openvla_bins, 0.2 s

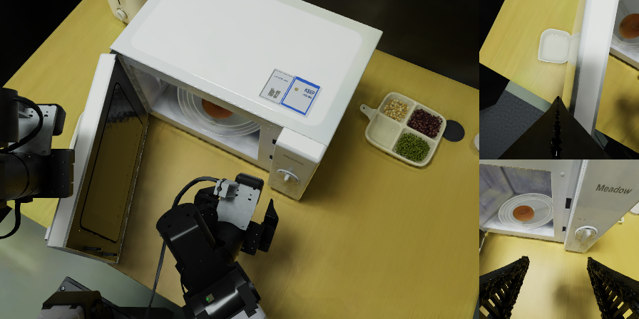R 10 66 634, 31 -52 80, 94 32 -16, 89. L -281 17 571, -3 -2 100, 100 1 3, 0. Camera 765, 0 -38 -93

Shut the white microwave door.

146 140 118 124 127 131 243 143 131 126 131 136 145 0
